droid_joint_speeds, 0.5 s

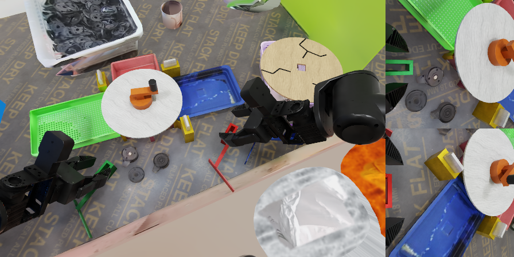R joints -55 -75 65 -128 -85 42 -14, 439 -181 69, 51 43 -74, 64 -76 1, 74. L joints -78 73 -84 -123 75 47 -4, 441 177 66, 36 -49 -79, -81 -59 -1, 45. Camera 169 21 705, 41 -15 -90, -34 -94 0

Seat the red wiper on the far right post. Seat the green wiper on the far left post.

[0.10, 0.10, 0.08, 0.12, 0.17, -0.11, 0.02, 0.64, 0.11, -0.07, -0.07, 0.10, -0.11, -0.14, 0.03, 0.99]
